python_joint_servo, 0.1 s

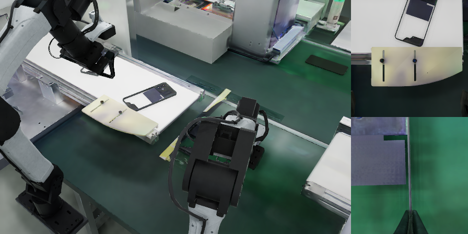R joints 16 109 73 -30 7 13, 425 -127 55, 42 0 -91, 2 -100 1, 3. L joints 12 77 97 -84 6 10, 273 270 300, 46 -1 -89, 0 -100 2, 98. Camera -214 -358 822, 59 44 -67, 60 -80 0
right.servo_j([0.286, 1.895, 1.275, -0.529, 0.116, 0.235])
right.gripper.move(0.003)
left.servo_j([0.214, 1.337, 1.696, -1.468, 0.112, 0.178])
left.gripper.move(0.098)

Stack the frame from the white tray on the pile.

right.servo_j([0.287, 1.861, 1.303, -0.564, 0.116, 0.236])
right.gripper.move(0.000)
